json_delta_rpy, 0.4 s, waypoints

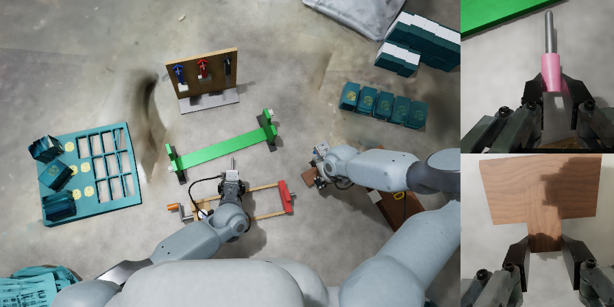R 304 -347 34, -9 -5 -99, 43 -90 0, 30. L 348 -26 29, 58 -4 -82, -6 -100 1, 17. Camera 126 -12 1329, 23 -1 -97, -3 -100 0

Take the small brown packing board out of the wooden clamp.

{"right": {"position": {"x": 0.0, "y": -2.2, "z": -13.8}, "rotation": {"roll": -0.2, "pitch": 0.0, "yaw": 0.0}, "grip": 0.00}, "left": {"position": {"x": 0.4, "y": -3.2, "z": -12.7}, "rotation": {"roll": 0.1, "pitch": -0.2, "yaw": -0.3}, "grip": 0.00}}
